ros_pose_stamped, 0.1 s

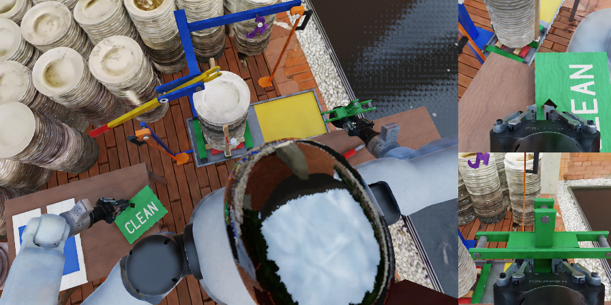R 274 -467 565, 78 -1 -62, -1 -100 -1, 28. L 191 411 505, 17 -45 -88, -93 -37 1, 13. Camera 50 58 1474, 22 -6 -97, -28 -96 0
right_pose: {position: {x: 0.2743, y: -0.4673, z: 0.5654}, orientation: {x: -0.901, y: 0.007, z: -0.435, w: 0.001}}
right_gripper: {position: 0.0280}
left_pose: {position: {x: 0.1907, y: 0.4111, z: 0.5049}, orientation: {x: 0.802, y: -0.543, z: 0.204, w: 0.142}}
left_gripper: {position: 0.0129}

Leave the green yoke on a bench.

right_pose: {position: {x: 0.2579, y: -0.5000, z: 0.5663}, orientation: {x: -0.898, y: 0.003, z: -0.439, w: 0.000}}
right_gripper: {position: 0.0000}
left_pose: {position: {x: 0.1956, y: 0.4076, z: 0.5059}, orientation: {x: 0.780, y: -0.573, z: 0.204, w: 0.149}}
left_gripper: {position: 0.0000}
